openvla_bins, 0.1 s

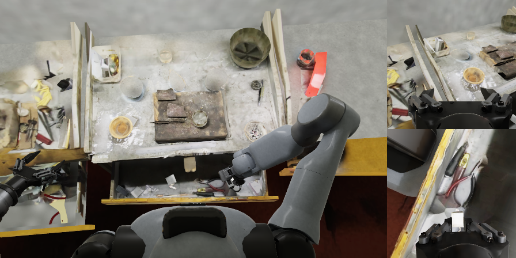R 169 224 1291, -7 35 93, -44 -85 29, 21. L -458 89 941, 29 -50 82, 94 32 -14, 90. Camera 1150, 0 -34 -94

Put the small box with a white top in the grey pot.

117 117 106 128 119 125 0 128 128 128 128 128 128 255
